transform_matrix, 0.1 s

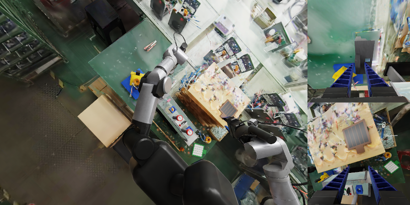R 446 -109 364, 37 10 -92, -29 -93 -22, 60. L 473 398 133, 0 0 -100, -8 -100 0, 35. Camera 75 312 1058, 18 -4 -98, 71 -68 16
right matrix: 0.883 -0.287 0.372 0.446 -0.345 -0.933 0.101 -0.109 0.318 -0.218 -0.923 0.364; gripper: 0.060
left matrix: 0.997 -0.083 -0.002 0.473 -0.083 -0.997 -0.002 0.398 -0.002 0.003 -1.000 0.133; gripper: 0.035

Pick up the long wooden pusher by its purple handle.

right matrix: 0.853 -0.414 0.318 0.438 -0.479 -0.864 0.159 -0.107 0.209 -0.288 -0.935 0.373; gripper: 0.055
left matrix: 0.997 -0.081 -0.002 0.472 -0.081 -0.997 0.001 0.401 -0.002 0.000 -1.000 0.164; gripper: 0.036
